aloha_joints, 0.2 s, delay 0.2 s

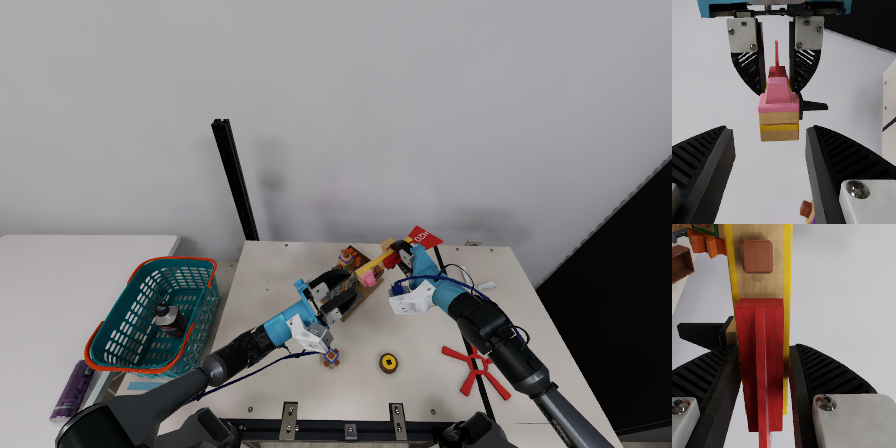R joints 27 57 -57 -10 23 -95, 327 -127 338, 86 40 -31, 17 36 92, 31. L joints -36 70 -30 30 -52 48, 254 -6 311, 51 -84 20, -16 -32 -93, 47. Camera -87 36 853, 70 -2 -71, 1 -100 3
[-0.631, 1.220, -0.517, 0.528, -0.902, 0.839, 0.50, 0.477, 1.000, -1.003, -0.179, 0.403, -1.653, 0.33]

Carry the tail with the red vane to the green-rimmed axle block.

[-0.631, 1.235, -0.532, 0.526, -0.919, 0.848, 0.50, 0.477, 0.985, -1.007, -0.174, 0.389, -1.644, 0.00]
